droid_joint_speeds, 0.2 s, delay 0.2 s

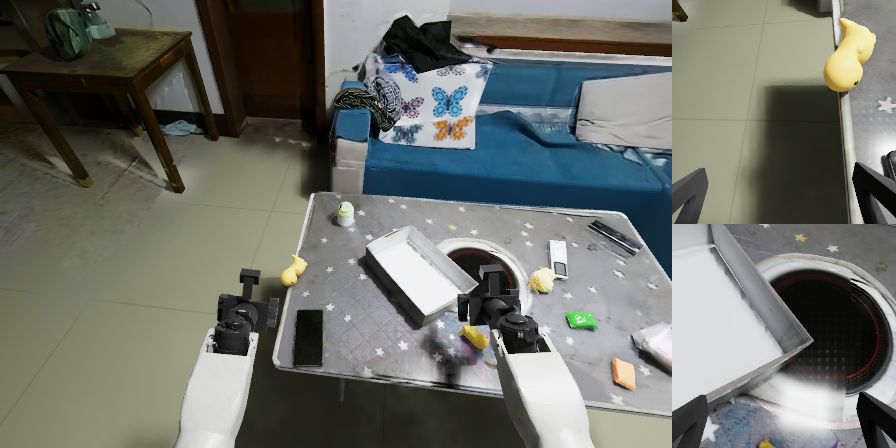R joints 5 -9 0 98 -1 -40 0, 602 -292 136, 79 -7 -61, 1 -99 13, 89. L joints -5 8 -1 -97 -1 41 0, 596 275 116, 77 7 -64, -3 -99 -15, 89. Torso joints -205. Base. Camera 158 61 856, 69 1 -72, 1 -100 0

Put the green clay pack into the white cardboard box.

[0.00, 0.00, 0.00, 0.00, 0.00, 0.00, 0.00, 0.01, 0.00, 0.00, 0.00, 0.00, 0.00, 0.00, 0.00, 0.00, 0.000, 0.045, 0.024, 0.02]
